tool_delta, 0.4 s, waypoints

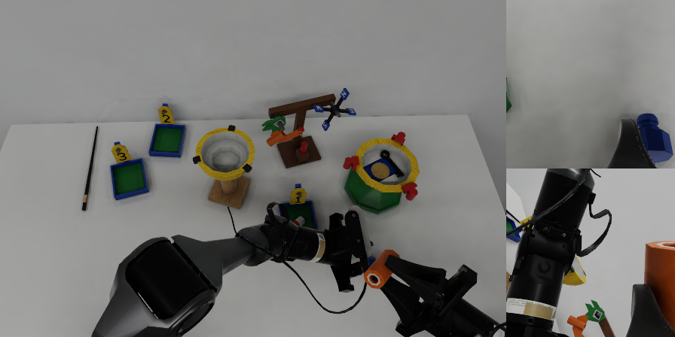R 185 523 149, -80 -9 60, 34 -88 32, 27. L 224 721 235, 85 53 3, 2 2 -100, 42. Camera 782, 0 86 52, 100 0 0

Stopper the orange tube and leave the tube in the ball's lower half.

R500500500500500500473 L488500512498500499495
